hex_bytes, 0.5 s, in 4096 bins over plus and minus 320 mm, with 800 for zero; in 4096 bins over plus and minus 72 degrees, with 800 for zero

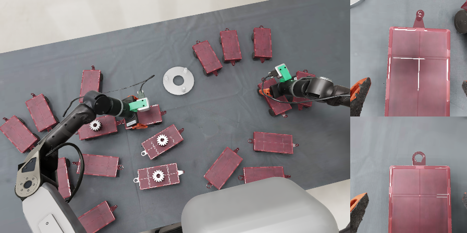R 399 849 380, -21 87 45, 92 1 40, 98. L -133 858 268, 48 87 11, 24 -1 -97, 98. Camera 923, 0 96 29, 100 0 0

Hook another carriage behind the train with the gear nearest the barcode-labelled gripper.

8008057FF8008008000087F5801803800800800012
